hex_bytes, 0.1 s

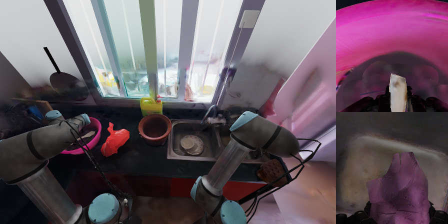R 618 1017 606, 0 100 0, 21 0 -98, 80. L -733 930 562, -3 100 -4, -79 0 61, 25. Camera 1113, 1 72 70, 100 -1 0

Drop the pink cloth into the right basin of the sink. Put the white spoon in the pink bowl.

800800800800800800882800800800800800800FF3
